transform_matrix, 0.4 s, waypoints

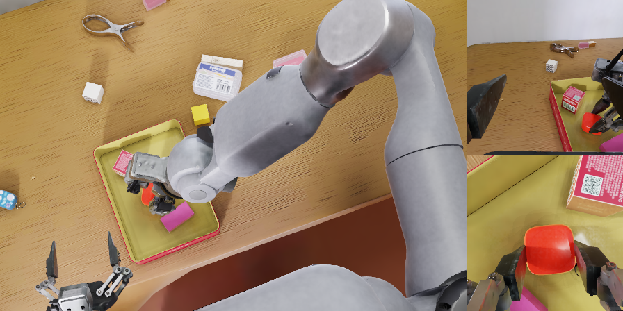R 368 86 21, 15 31 -94, 90 -44 0, 46. L 295 208 223, 95 -17 -26, -17 -99 1, 88. Camera 98 20 1299, 22 -8 -97, -34 -94 0
right matrix: 0.420 0.896 0.148 0.368 0.841 -0.445 0.307 0.086 0.341 -0.004 -0.940 0.021; gripper: 0.046
left matrix: 0.263 -0.168 0.950 0.295 -0.032 -0.986 -0.165 0.208 0.964 0.013 -0.264 0.223; gripper: 0.088

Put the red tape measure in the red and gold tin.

right matrix: 0.416 0.897 0.150 0.369 0.843 -0.443 0.307 0.086 0.342 -0.001 -0.940 0.022; gripper: 0.061
